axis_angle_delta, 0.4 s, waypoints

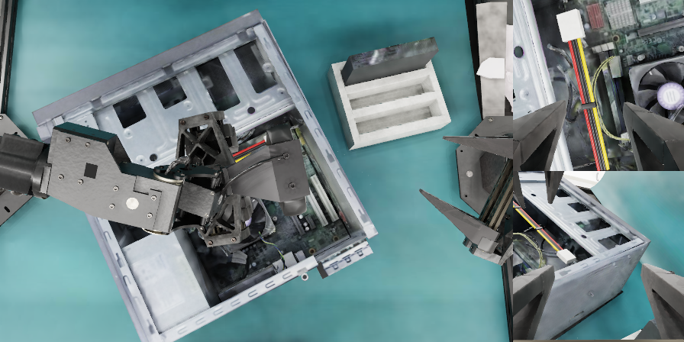R -41 -234 274, 40 91 -7, 87 -35 36, 63. L -29 16 205, 31 -29 -91, -94 -21 -26, 37. Camera -141 -4 795, 18 -1 -98, 0 -100 1

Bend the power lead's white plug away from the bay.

right position: -0.3 0.1 0.4; rotation: 0.73 0.52 0.45 1.2
left position: 0.1 -2.3 -0.6; rotation: 0.46 -0.56 0.68 12.6; gripper: 3.5
